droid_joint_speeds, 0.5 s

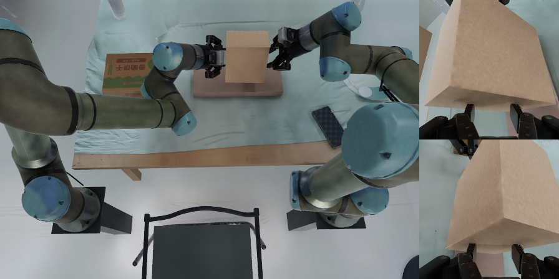R joints 84 -92 124 -135 -58 86, 490 -227 184, 25 51 -83, 96 -4 27, 50. L joints 30 -68 113 -184 -80 -131, 501 -64 181, 51 -55 -66, -77 4 -63, 50. Camera -157 -16 993, 39 1 -92, -1 -100 -1

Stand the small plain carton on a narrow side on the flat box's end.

[-0.15, -0.03, 0.16, -0.20, 0.05, -0.18, 0.43, -0.11, 0.15, -0.05, -0.19, 0.19, 0.03, 0.42]
